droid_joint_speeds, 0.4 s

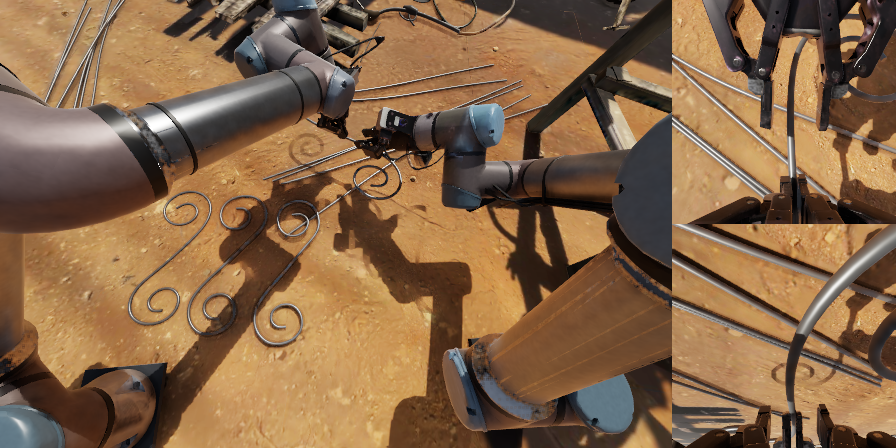R joints 87 -67 126 -183 -50 -43, 581 -142 127, 47 63 -62, -80 59 -1, 40. L joints 49 -42 63 -114 -113 -98, 617 -90 110, -21 -34 -92, -83 56 -2, 7. Camera 117 -8 673, 38 -7 -92, -8 -100 4

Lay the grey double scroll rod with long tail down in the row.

[-0.48, -0.43, 0.03, 0.81, 0.23, -0.59, 0.54, -0.11, -0.19, 0.35, -0.08, -0.01, 0.18, 1.00]
